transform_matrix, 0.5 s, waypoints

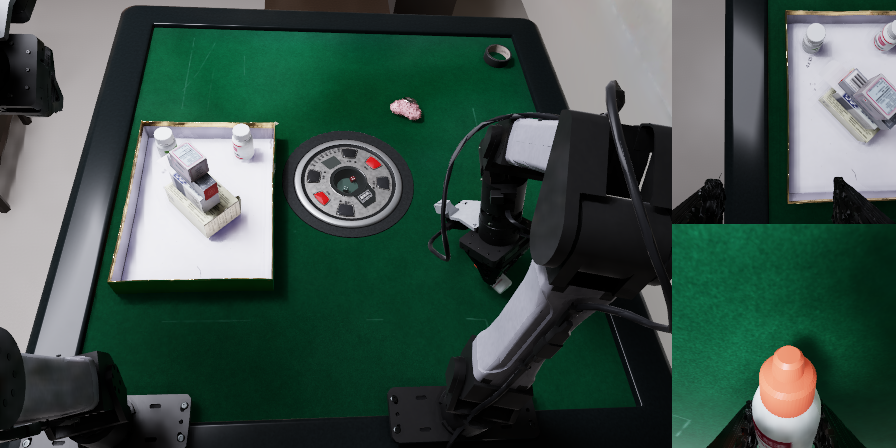R 206 -318 22, -29 -19 -94, 60 -80 -2, 27. L 276 274 306, 48 -1 -88, -1 -100 1, 50. Camera -121 -1 704, 52 -9 -85, -5 -100 7
right matrix: 0.750 0.596 -0.287 0.206 0.564 -0.803 -0.194 -0.318 -0.346 -0.016 -0.938 0.022; gripper: 0.027
left matrix: 0.878 -0.008 0.479 0.276 -0.001 -1.000 -0.015 0.274 0.479 0.013 -0.878 0.306; gripper: 0.050

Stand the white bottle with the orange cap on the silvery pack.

right matrix: 0.785 0.598 -0.160 0.213 0.562 -0.797 -0.221 -0.315 -0.260 0.084 -0.962 0.044; gripper: 0.024
left matrix: 0.878 -0.009 0.479 0.276 -0.001 -1.000 -0.016 0.274 0.479 0.014 -0.878 0.306; gripper: 0.049
